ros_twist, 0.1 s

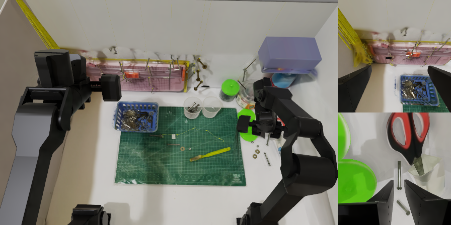R 301 -332 30, -15 -38 -91, -29 -87 41, 15. L 352 233 291, 77 2 -64, 2 -100 0, 86. Camera 24 14 790, 43 1 -90, 3 -100 0

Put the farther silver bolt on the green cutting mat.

right_twist: {linear: {x: -0.012, y: -0.007, z: -0.002}, angular: {x: 0.01, y: 0.00, z: -0.04}}
right_gripper: {position: 0.015}
left_twist: {linear: {x: 0.000, y: 0.000, z: 0.000}, angular: {x: 0.00, y: 0.00, z: 0.00}}
left_gripper: {position: 0.086}
